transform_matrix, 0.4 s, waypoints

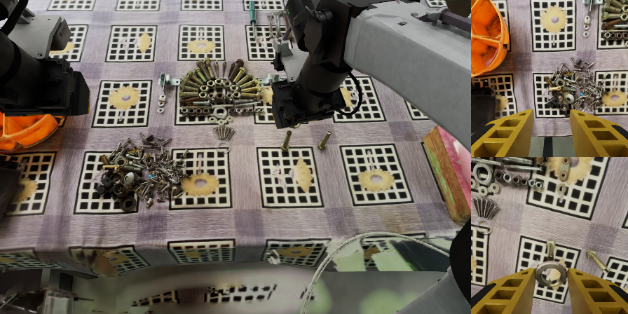R 373 -144 105, 20 5 -98, 23 -97 0, 29. L 337 215 193, 32 0 -95, 0 -100 0, 34. Camera 59 -16 546, 47 -4 -88, -3 -100 3
right matrix: 0.952 0.232 0.202 0.373 0.227 -0.973 0.046 -0.144 0.207 0.002 -0.978 0.105; gripper: 0.029
left matrix: 0.948 0.000 0.318 0.337 0.001 -1.000 -0.002 0.215 0.318 0.002 -0.948 0.193; gripper: 0.034

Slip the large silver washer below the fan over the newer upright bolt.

right matrix: 0.960 0.232 0.159 0.373 0.229 -0.973 0.037 -0.144 0.163 0.001 -0.987 0.084; gripper: 0.024
left matrix: 0.948 0.000 0.317 0.336 0.001 -1.000 -0.002 0.215 0.317 0.002 -0.948 0.193; gripper: 0.035
